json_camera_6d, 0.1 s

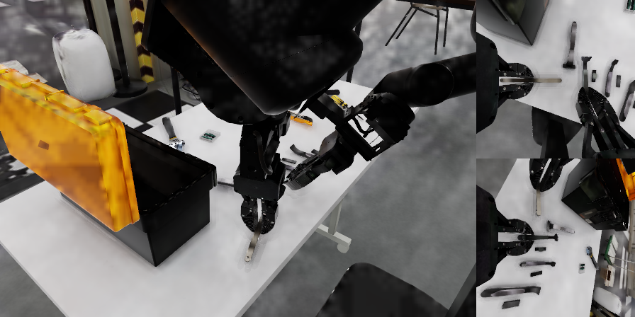R 126 52 825, -61 51 61, 33 -54 78, 14. L 42 131 710, 3 75 66, 95 19 -26, 12. Camera 544, 0 -82 -57
{"right": {"position": [0.126, 0.052, 0.825], "rotation": [-0.723, -0.673, -0.154, 0.333, -0.535, 0.776], "gripper": 0.014}, "left": {"position": [0.042, 0.131, 0.710], "rotation": [0.321, -0.630, 0.707, 0.946, 0.187, -0.264], "gripper": 0.012}}

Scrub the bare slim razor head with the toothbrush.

{"right": {"position": [0.126, 0.062, 0.832], "rotation": [-0.726, -0.669, -0.159, 0.328, -0.540, 0.775], "gripper": 0.000}, "left": {"position": [0.043, 0.142, 0.717], "rotation": [0.323, -0.627, 0.709, 0.946, 0.185, -0.267], "gripper": 0.000}}
